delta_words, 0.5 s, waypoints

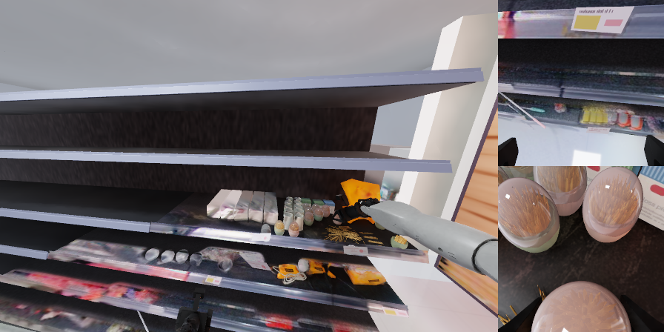R 515 472 727, -28 68 67, 92 -1 39, 53. L -227 774 458, -10 63 77, 99 16 -1, 90. Base. Camera 526, 0 23 97, 100 0 0

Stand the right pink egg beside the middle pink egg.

R left 152 up 4 near 71 cw 20 close 5 L right 0 close 1 B500500500
